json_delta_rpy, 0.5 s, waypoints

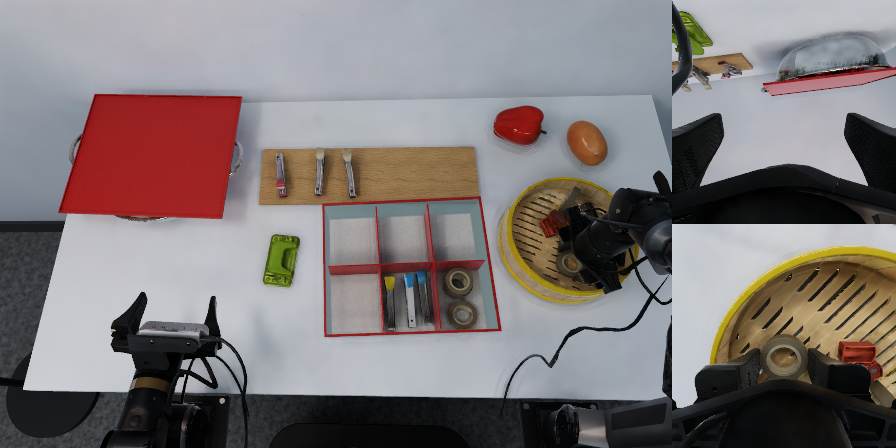R 273 -347 44, 1 0 -100, 95 30 1, 48. L 173 299 145, 93 3 -37, 2 99 12, 100. Camera 10 15 854, 38 6 -92, 2 -100 -5

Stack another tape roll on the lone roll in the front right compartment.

{"right": {"position": {"x": -5.6, "y": 6.1, "z": 41.8}, "rotation": {"roll": 0.2, "pitch": 0.8, "yaw": 5.7}, "grip": 0.05}, "left": {"position": {"x": 0.1, "y": -0.2, "z": 0.1}, "rotation": {"roll": -0.1, "pitch": -0.1, "yaw": 0.0}}}
